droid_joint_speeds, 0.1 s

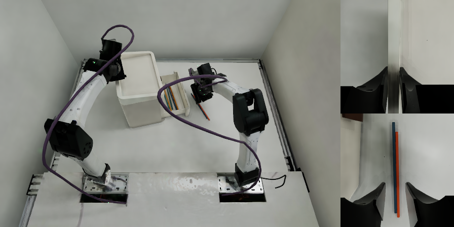R joints 20 117 86 -33 -3 -5, 426 -148 51, 37 17 -91, 43 -90 0, 30. L joints -14 94 96 -50 -21 -20, 415 254 262, 69 18 -70, 26 -97 0, 15. Camera -175 12 950, 50 0 -87, 1 -100 0

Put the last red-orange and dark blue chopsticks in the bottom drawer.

[0.00, 0.00, -0.02, 0.02, 0.00, 0.00, 0.67, 0.00, 0.01, 0.01, 0.00, 0.00, 0.00, 1.00]
